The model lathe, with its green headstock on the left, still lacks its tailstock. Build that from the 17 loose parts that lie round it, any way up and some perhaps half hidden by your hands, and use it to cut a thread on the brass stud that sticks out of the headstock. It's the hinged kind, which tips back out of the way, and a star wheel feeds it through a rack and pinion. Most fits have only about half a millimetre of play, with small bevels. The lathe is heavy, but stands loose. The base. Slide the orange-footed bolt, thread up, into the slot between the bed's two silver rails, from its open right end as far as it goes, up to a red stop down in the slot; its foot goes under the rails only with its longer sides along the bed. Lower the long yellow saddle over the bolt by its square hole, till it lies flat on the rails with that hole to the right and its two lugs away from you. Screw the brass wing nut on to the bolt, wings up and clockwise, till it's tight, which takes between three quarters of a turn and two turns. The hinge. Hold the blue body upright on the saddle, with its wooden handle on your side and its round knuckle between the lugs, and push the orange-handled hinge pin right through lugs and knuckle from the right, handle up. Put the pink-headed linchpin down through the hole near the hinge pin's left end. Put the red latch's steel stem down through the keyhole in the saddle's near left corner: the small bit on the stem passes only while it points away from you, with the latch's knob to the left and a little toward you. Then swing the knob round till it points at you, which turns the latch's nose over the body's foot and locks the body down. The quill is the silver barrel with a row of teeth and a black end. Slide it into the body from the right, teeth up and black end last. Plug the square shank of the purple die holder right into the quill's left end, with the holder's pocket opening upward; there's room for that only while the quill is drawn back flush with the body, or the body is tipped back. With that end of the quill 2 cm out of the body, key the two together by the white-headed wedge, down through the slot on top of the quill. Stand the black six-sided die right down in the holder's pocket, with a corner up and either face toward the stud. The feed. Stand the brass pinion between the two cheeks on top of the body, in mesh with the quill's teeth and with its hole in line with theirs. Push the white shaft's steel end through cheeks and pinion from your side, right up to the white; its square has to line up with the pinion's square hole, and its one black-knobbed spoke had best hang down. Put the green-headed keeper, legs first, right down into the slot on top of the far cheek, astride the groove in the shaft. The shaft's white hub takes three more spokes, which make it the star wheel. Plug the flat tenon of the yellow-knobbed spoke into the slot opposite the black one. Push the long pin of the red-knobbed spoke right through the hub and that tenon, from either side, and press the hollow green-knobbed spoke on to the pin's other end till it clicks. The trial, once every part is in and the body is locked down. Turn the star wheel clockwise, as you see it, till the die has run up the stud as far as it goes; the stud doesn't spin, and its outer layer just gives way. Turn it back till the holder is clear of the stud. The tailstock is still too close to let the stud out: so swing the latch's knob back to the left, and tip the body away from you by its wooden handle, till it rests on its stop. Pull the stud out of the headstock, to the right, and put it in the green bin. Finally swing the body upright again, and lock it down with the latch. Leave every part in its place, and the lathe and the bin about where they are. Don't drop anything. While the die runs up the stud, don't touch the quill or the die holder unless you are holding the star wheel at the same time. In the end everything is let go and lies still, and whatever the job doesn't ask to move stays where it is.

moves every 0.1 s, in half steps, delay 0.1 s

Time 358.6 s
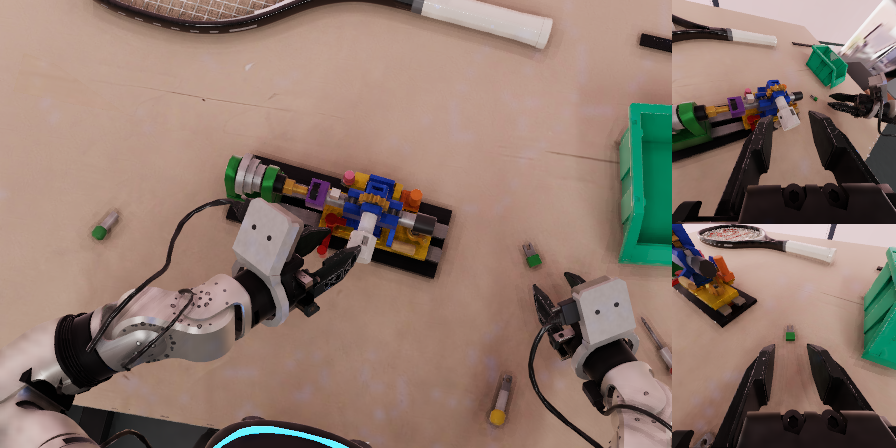C574 R560726298468550581593501536035e565693219 L504701304573542554568465435038e430689266

R505502495 L490496522511540514500
R505502497 L489496525513538516500e500472518
L489498525513536516500e506476519
L487500525513536516500
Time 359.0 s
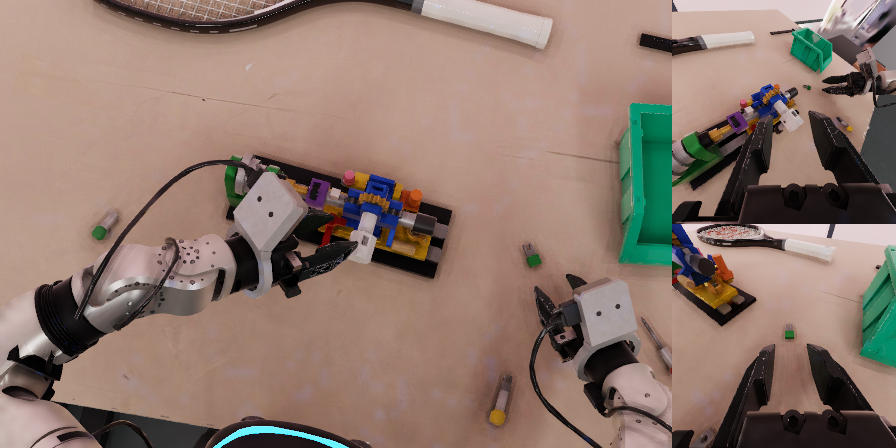C574 R561727298469550581593501536035e565692218 L504701305582545535550473418038e430683270

L486498529515536515500
L483504528514536518500
L483504528514536518500
L483506528514536518500
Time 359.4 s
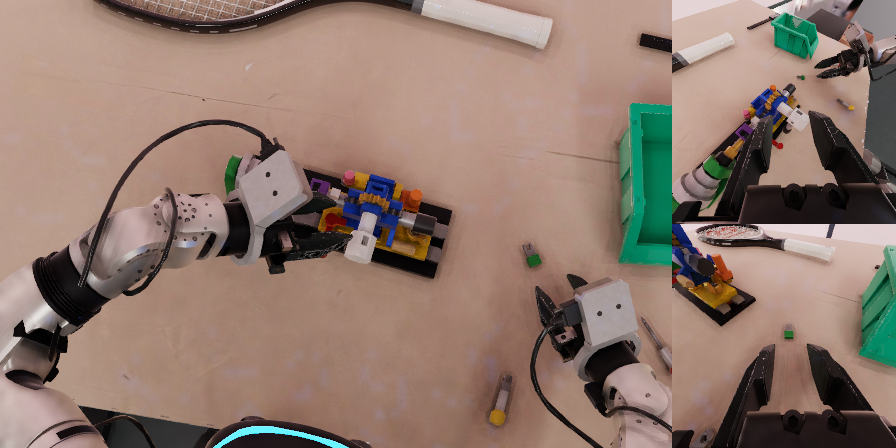C574 R561727298469550581594501535035e565692218 L503700308585549520532482407038e432679273

L484506530515536515500
L486506529515536515500
L485506527515534513500
L488504523512524510500
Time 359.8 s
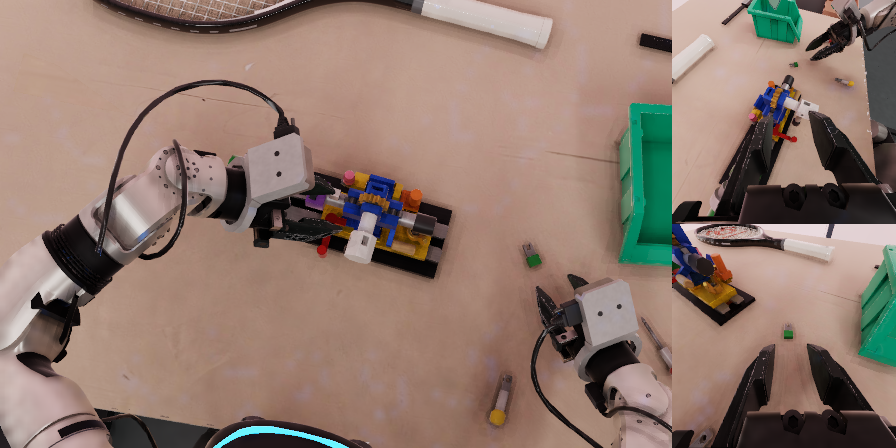C574 R561727298469550581594501535035e565692218 L502702310583555503510490401038e435676277

L488504521512520508500
L490502520512522508500
L490502522512522508500
L492500520509514506500
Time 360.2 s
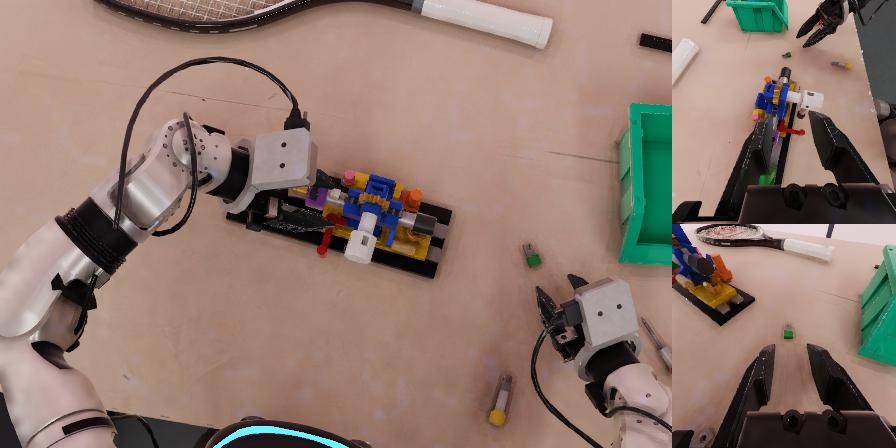C574 R561727298469550581594501535035e565692218 L501704312579560491492495400038e439674280

L493496516507504503500
L495490513
L496488513
L498488513
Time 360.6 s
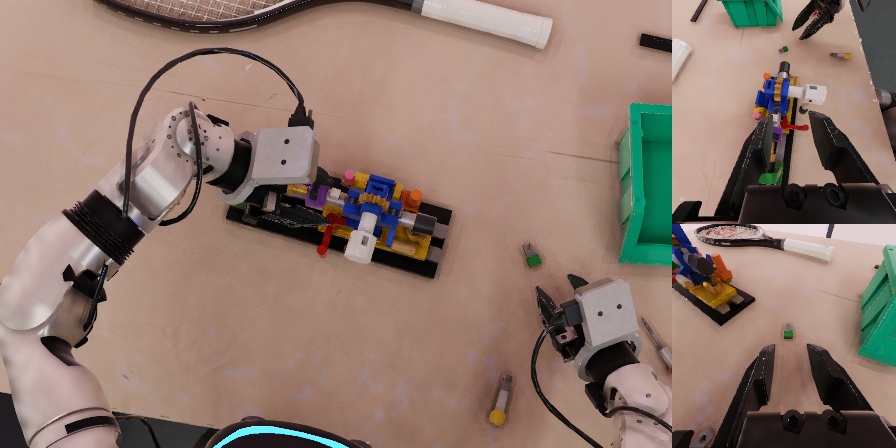C574 R561727298469550581594501535035e565692218 L500705313578562489489496401038e440674281

L498488513505496497500
L498490509
L499490506
L500496502
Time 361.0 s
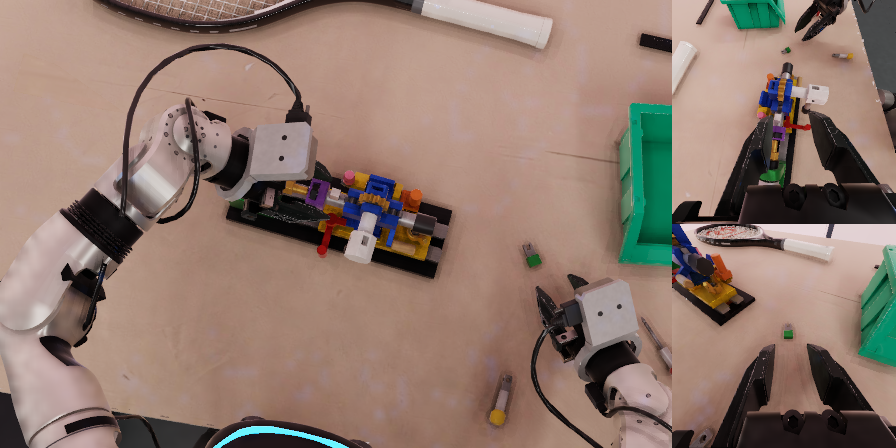C574 R561727298469550581594501535035e565692218 L500704314579561491490498401038e440674281

hold
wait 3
R494510511502502498500
R490520522
R490520520
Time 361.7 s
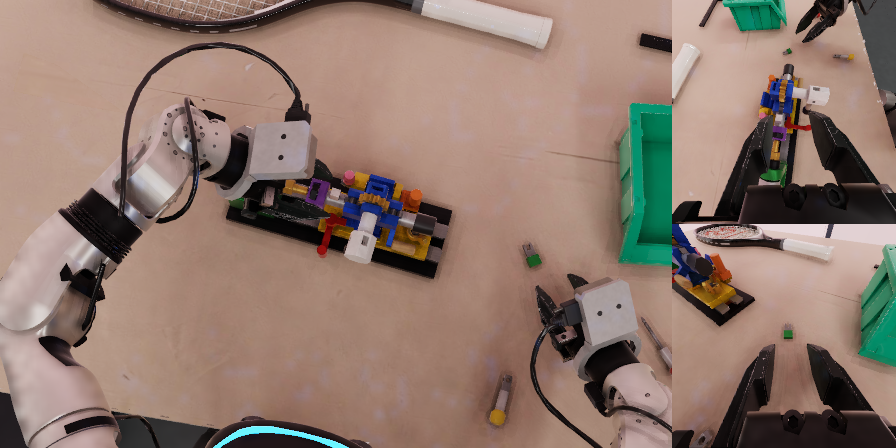C574 R561727299470549582594501534035e565693219 L500703314579561491490499400038e440674281

R489522516500500498500
R489522516502502498500
R486520521
R491514514
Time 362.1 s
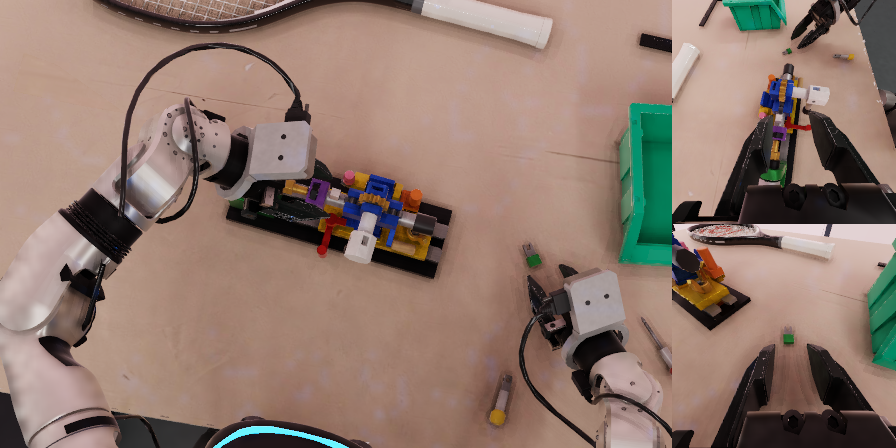C574 R560731302472549582594500533035e563695222 L500704314579561491490498400038e440674281

R492512512
R490512512
R488510513502500498500
R488512513
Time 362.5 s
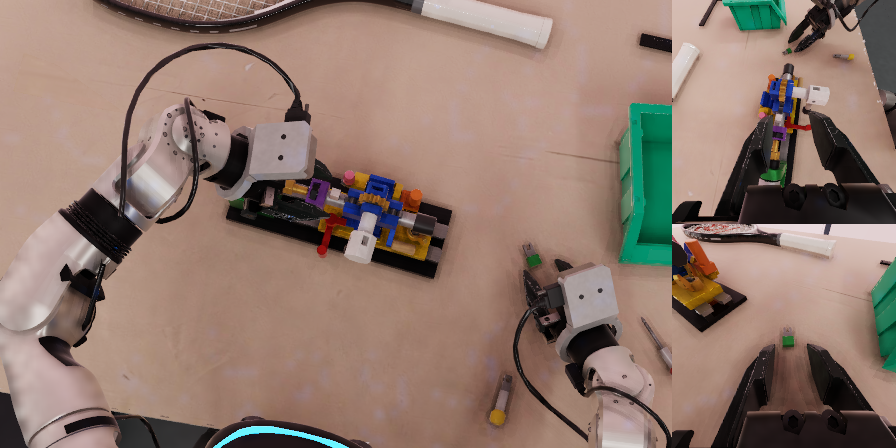C574 R559732304472549582595499532035e562697224 L500704314579561491490498400038e440674281

R489512515
R489510515
R491506508
R491502504
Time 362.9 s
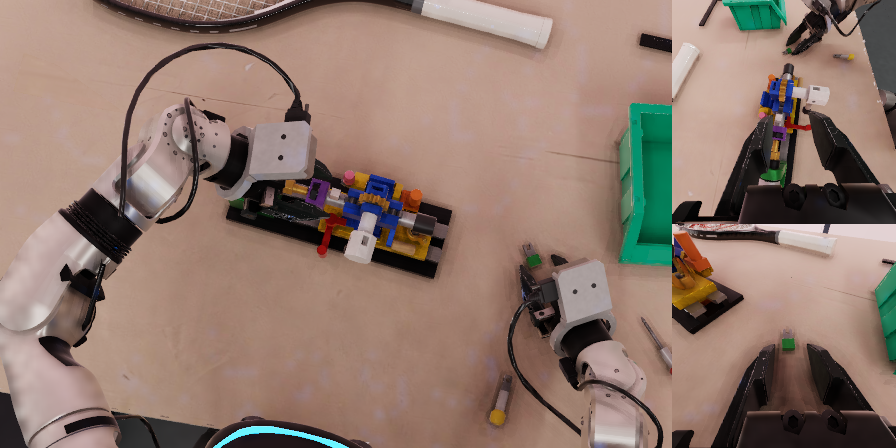C574 R559734305473549583595499531035e561698225 L500704314579561491490498400038e440674281

R491502504500498500465
R491502504500498500465
R491502504500498500478
R492502502500498500488
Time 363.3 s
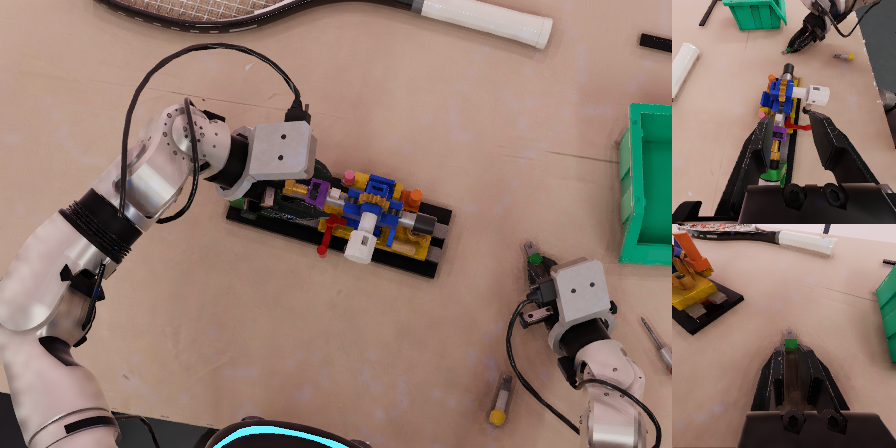C574 R558734306473549583595498532013e561698226 L500704314579561491490498400038e440674281

R496502501500500500488
R496502501500500500488
R498502498
R498500498
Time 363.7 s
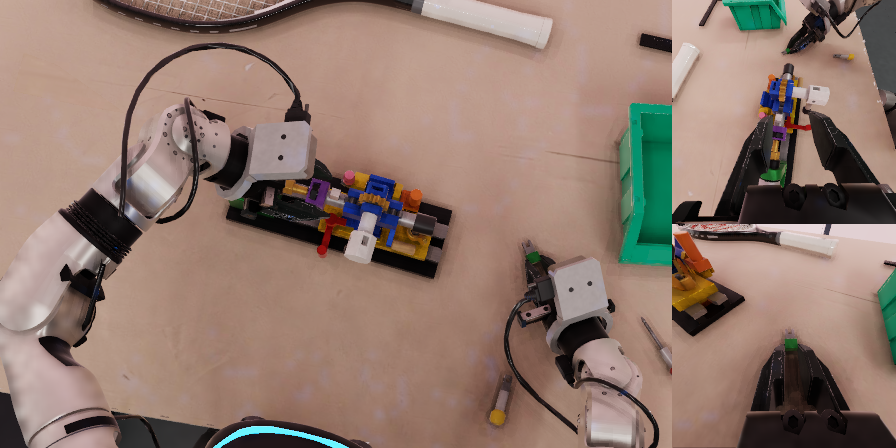C574 R558734306473549583595498532013e561698226 L500704314579561491490498400038e440674281

hold
hold
hold
hold
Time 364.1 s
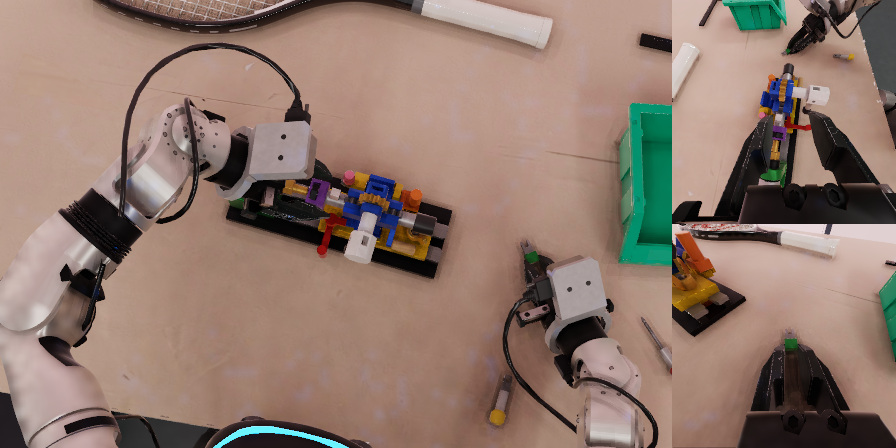C574 R558734306473549583595498532013e561698226 L500704314579561491490498400038e440674280

R500490498 L490496500500496488500
R500478498 L479492498501492475500
R504454497 L475484497501488463500
R506432499 L479476496503490456500
R495428503504490491490 L481472496503490456500
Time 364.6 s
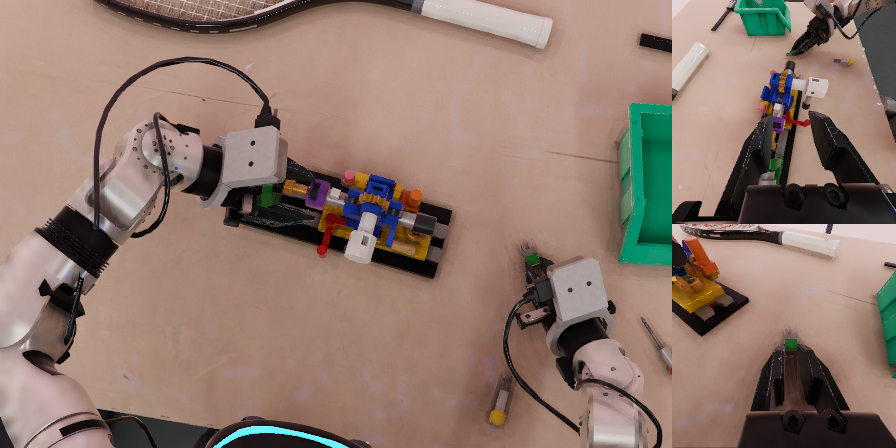C574 R558731305473550582595498532013e562696225 L495705314586551496496498400038e435677277

R481434506504480481490 L479472498505488456500
R476446511503472473490 L477472498505488456500
R470452512504468469490 L477472498505488456500
R471462510502468467490 L474472501505488456500
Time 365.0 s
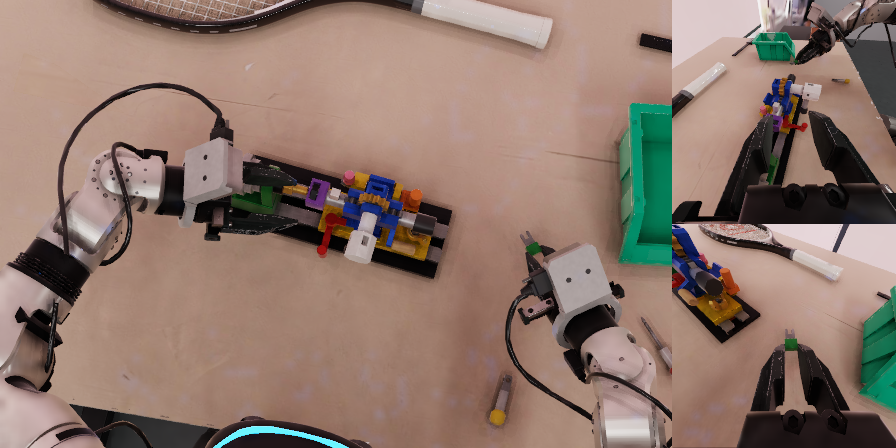C574 R555721306469553579589488543013e566691225 L491703313595530503503498400038e430682270

R471464510501468465490 L472476502503486456500
R473466509503468465490 L469478500503486456500
R475470509503470465490 L469478500504486458500
R475472509503470465490 L480482502504490471500
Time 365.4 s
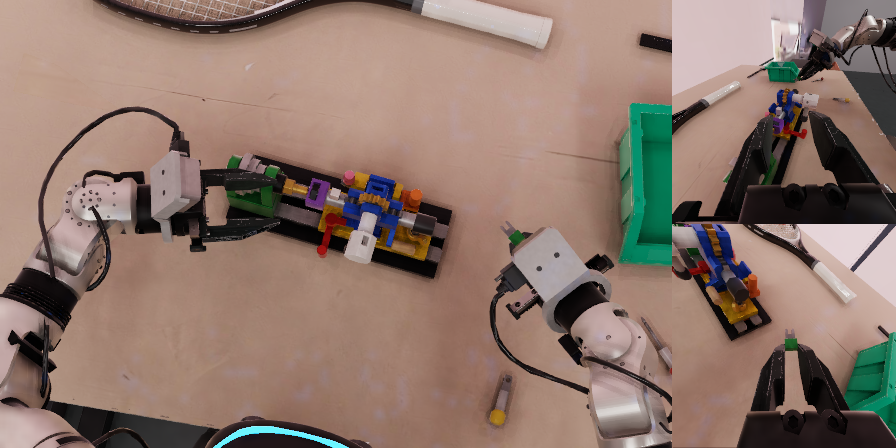C574 R548715307464560572573469561013e569685230 L486701312599504512512497401038e428687265

R475470509503468463490 L490486502503494485500
R477472509501468463490 L496492501
R479474508501470463490
R478476511501470465490
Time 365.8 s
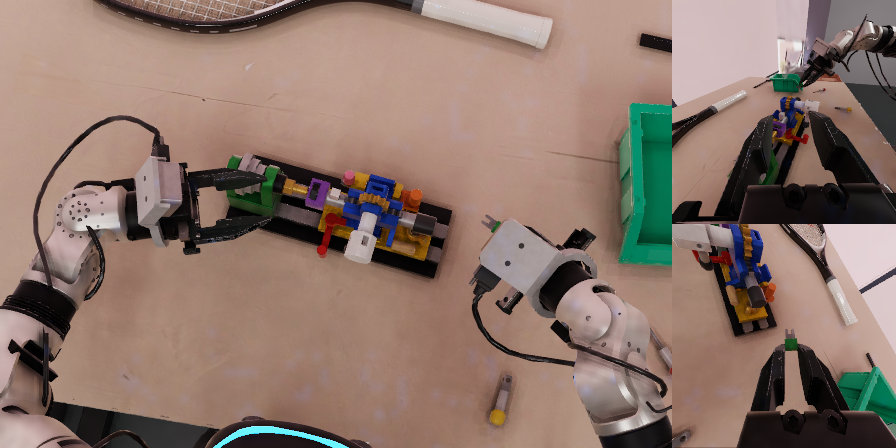C574 R544711308463566566554457573013e570681234 L485699312599498514514498401038e428689264

R480478510503470465490
R480478510503470465490
R480476510503470463490
R480476512503470463490
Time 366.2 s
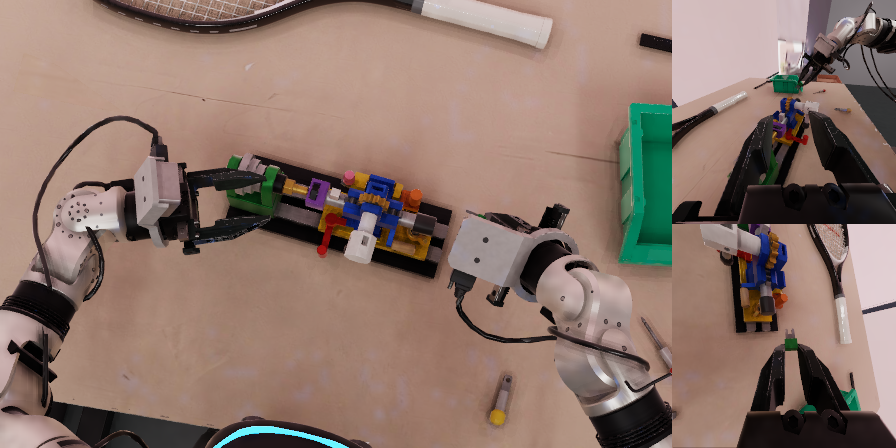C574 R539708309465573559530449581013e570677240 L484699312599497515515498401038e427689263

R480478512503468465490
R478482511503468465490
R480480514503470465490
R480480514503470465490
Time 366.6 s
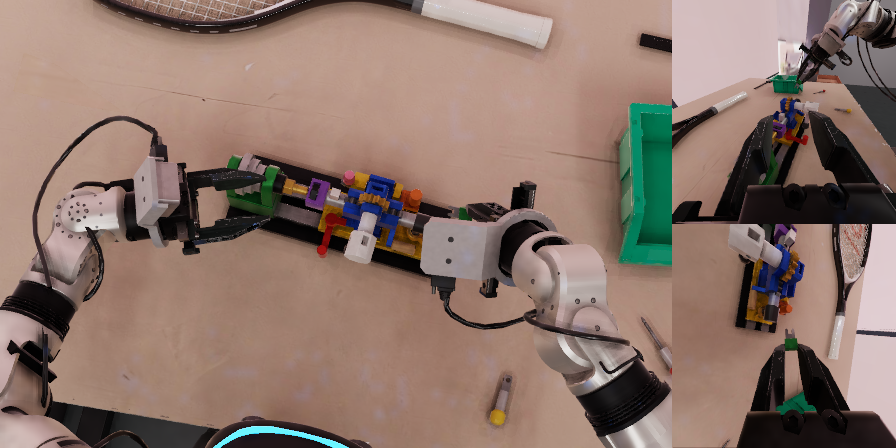C574 R534704310469579553502445584013e568673246 L484699312599497515515498401038e427689263

R481480516503470465490
R480482514503470465490
R481482516505470464490
R481482516505470464490
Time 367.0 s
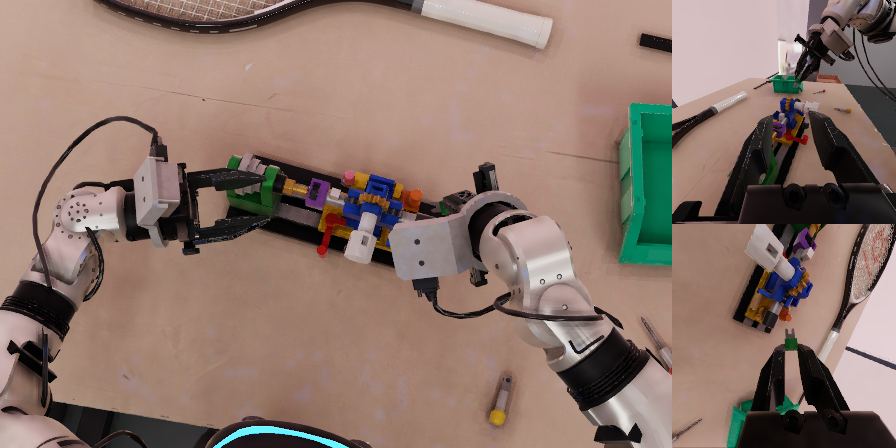C574 R529702312477585547471448580013e564669253 L484699312599497515515498401038e427689263

R481480516505470464490
R481480516503470465490
R481482516503470467490
R481484518505470466490
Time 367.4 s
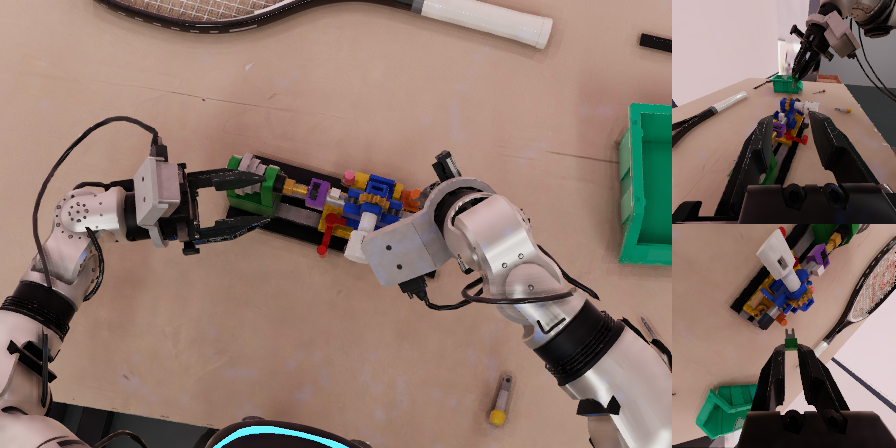C574 R524700313485589543445456571013e560666258 L484699312599497515515498401038e427689263

R481484518505470466490
R479482518505470464490
R479482518505470464490
R479484518505470464490
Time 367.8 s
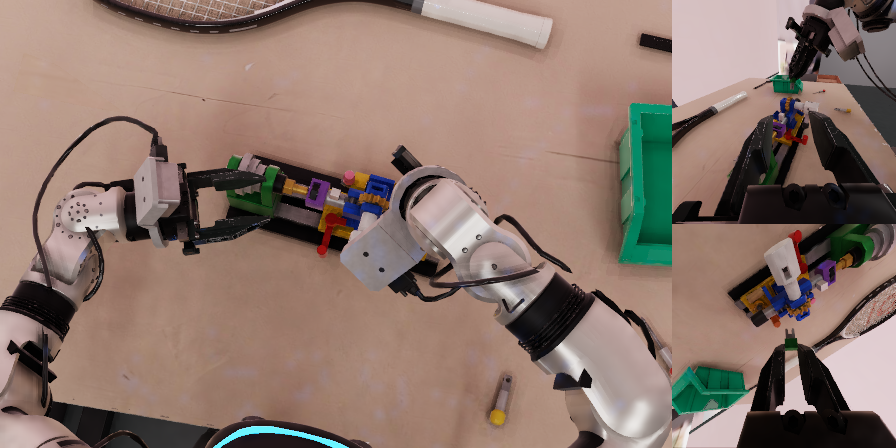C574 R520699315495591542425469558013e555663263 L484699312599497515515498401038e427689263

R481486518505470466490
R479488518505470466490
R479488518505470466490e459464518
R481492518503472467490e458466517
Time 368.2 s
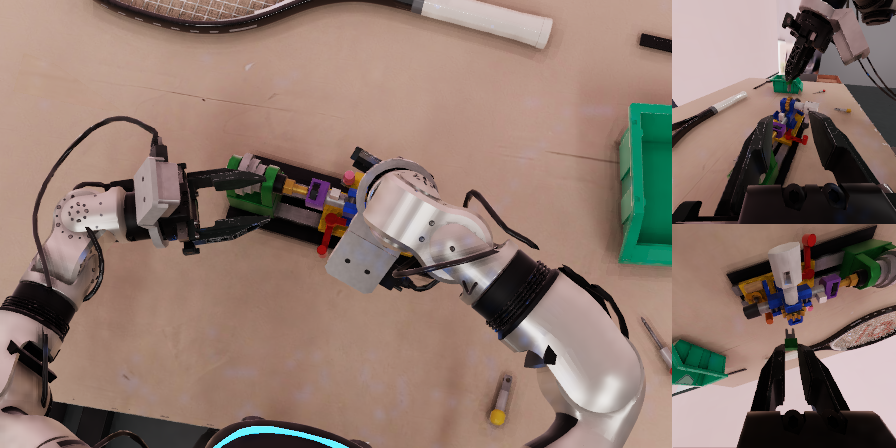C574 R515699316504590543410485540013e548660267 L484699312599497515515498401038e427689263

R487498515503478473490
R488504511502482479490
R495492513504490487490
R498492513505496493490
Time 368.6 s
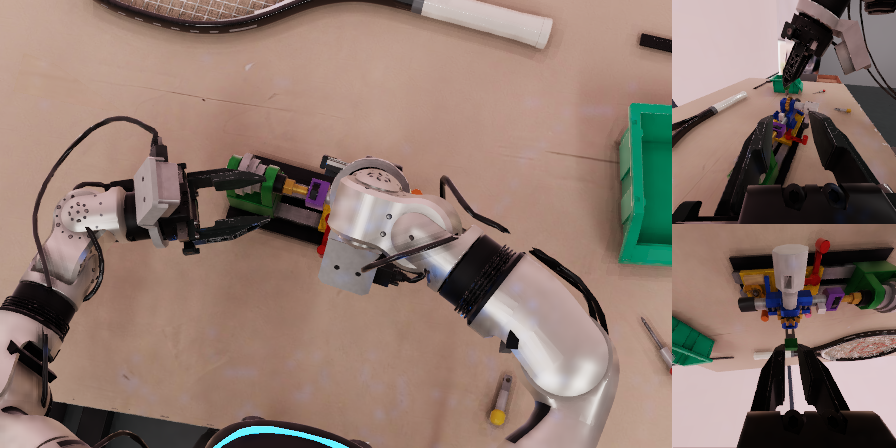C574 R513700317510590543404497529013e544657269 L484699312599497515515498401038e427689263

R502496512
R500500510506502501490
R500504510e496492501
R500498508e496488499
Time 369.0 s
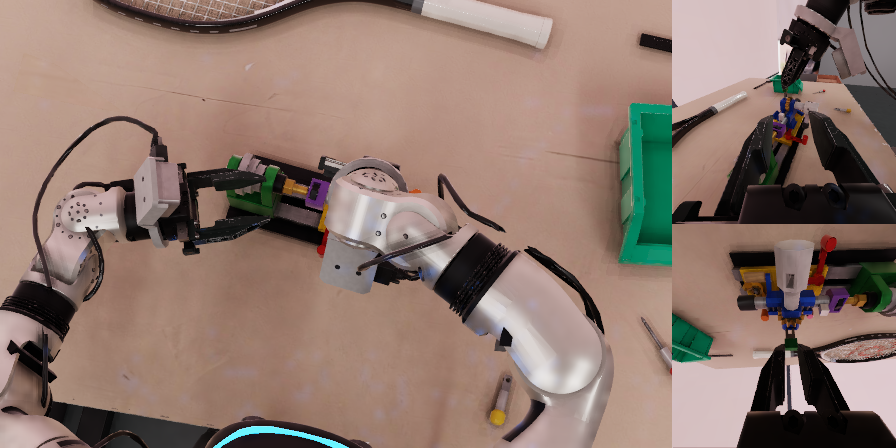C574 R513702318512589544404499528013e543657269 L484699312599497515515498401038e427689263

R502492508
R499490506
R499488506
R499488506
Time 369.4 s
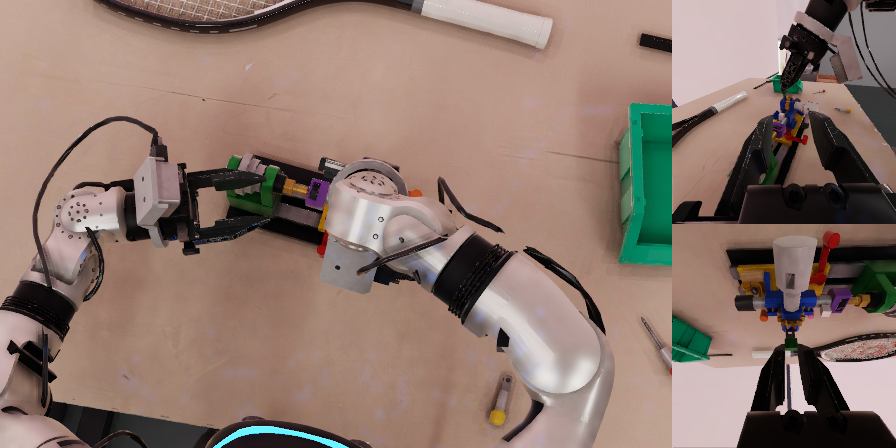C574 R513703318512588545404499528013e543657269 L484699312599497515515498401038e427689263

R499488506
R499490506
R499492506
R498494502
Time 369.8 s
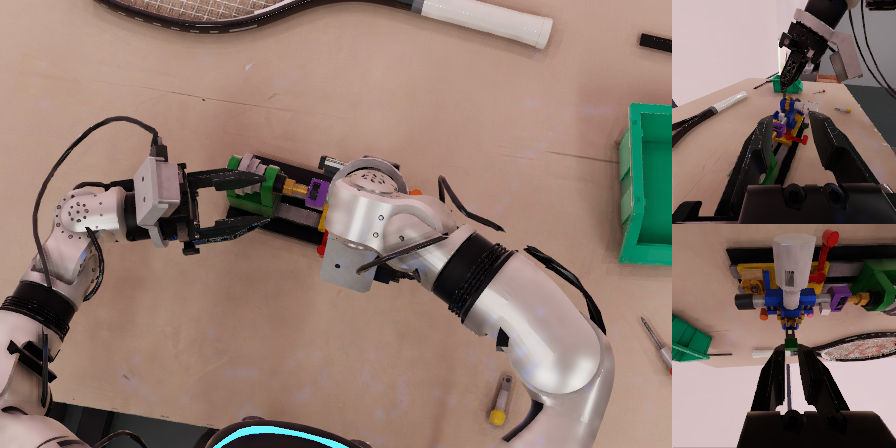C574 R513702319512588546404498528013e542656269 L484699312599497515515498401038e427689263

R498496502
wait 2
R498502500
R498506498500498502490
R498506498
R500506498
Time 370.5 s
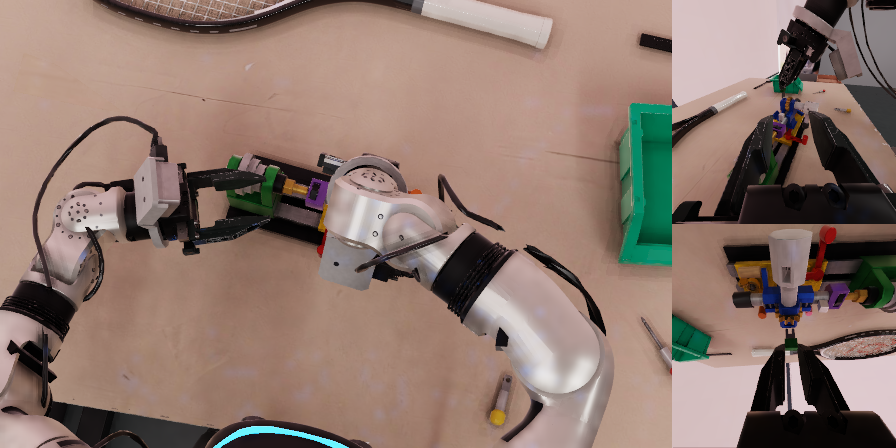C574 R512702319511588546404497528013e542656269 L484699312599497515515498401038e427689263

R504508499
R504512499
R504514499
R504512499
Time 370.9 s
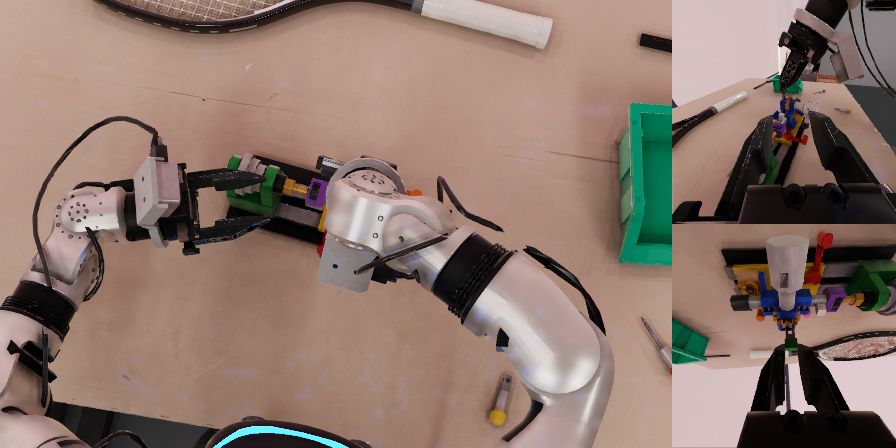C574 R512702318510588546404496528013e543656269 L484699312599497515515498401038e427689263

R504510499
R504510499
R504508499
R504510497
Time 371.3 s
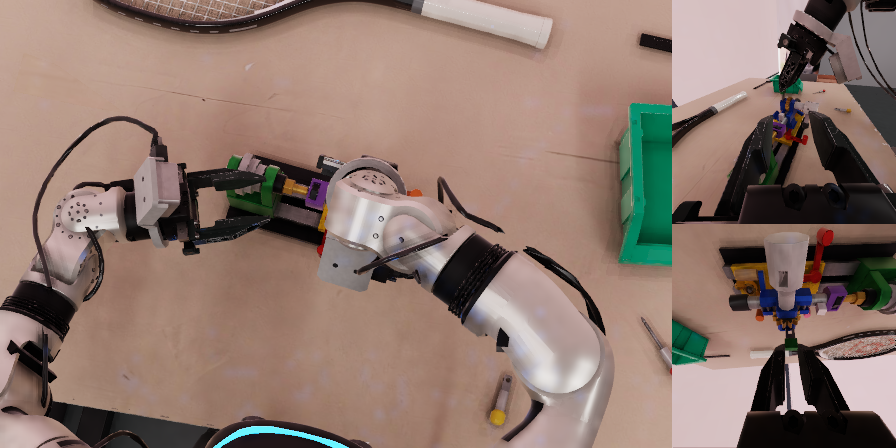C574 R512703319510588547404496528013e543657269 L484699312599497515515498401038e427689263

R504510497
R504510497
R500500500500500500490
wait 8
R502502500500498498490
R504504497497494496490
R503504495497494496490
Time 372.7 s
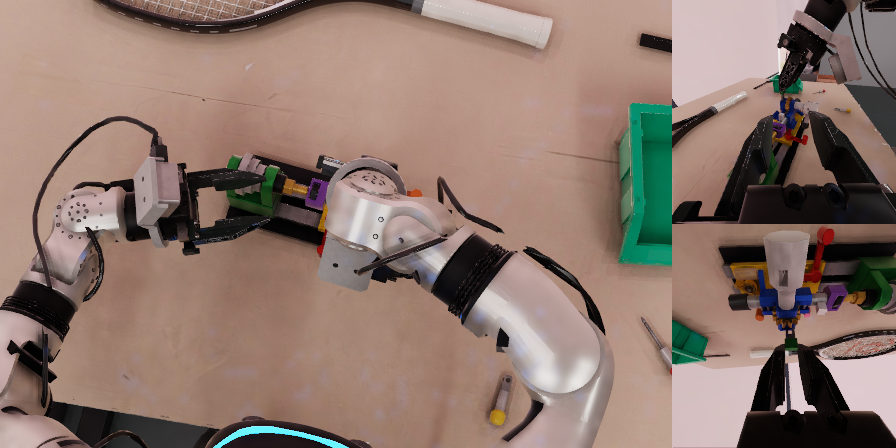C574 R512703319510588547404496528013e543657269 L484699312599497515515498401038e427689263

R503504495497494496490
R503504495498500498490
R503504493500504498490
R505504495500508498490
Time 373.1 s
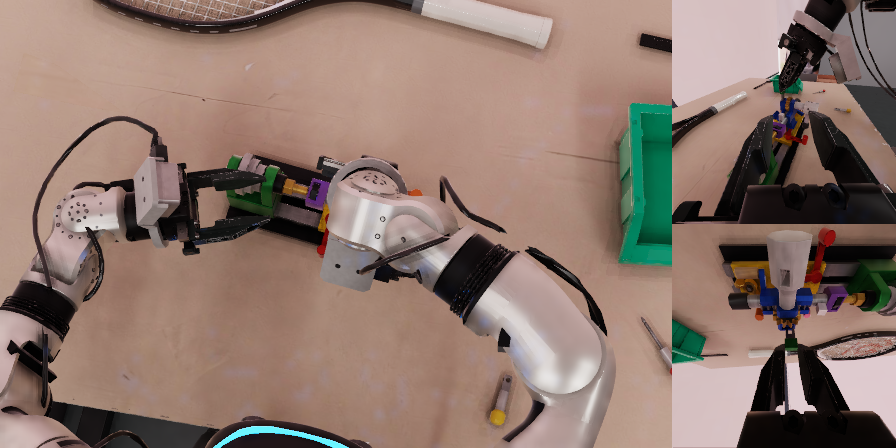C574 R512703319510588547404497526013e543657269 L484699312599497515515498401038e427689263

R505504497498510498490
R506504499498508498490
R504504501498508498490
R504504501498506498490
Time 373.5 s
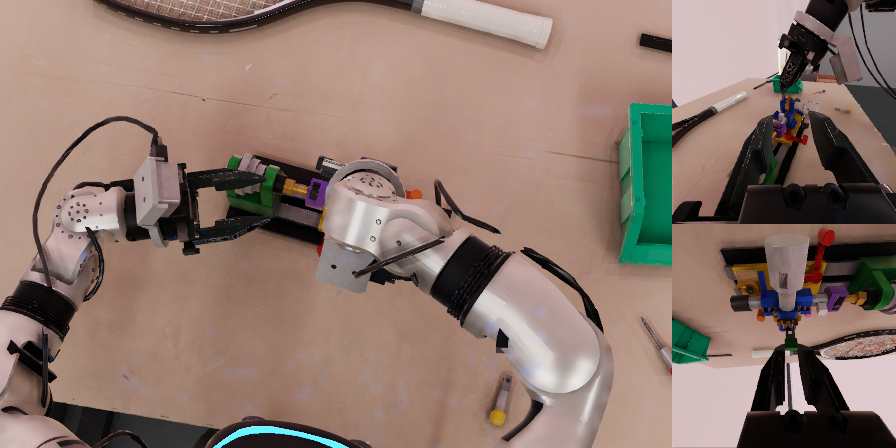C574 R512703319512588547404497529013e542657269 L484699312599497515515498401038e427689263

R505504503
R504506501498500500490
R502506502498496500490
R502506498498492498490
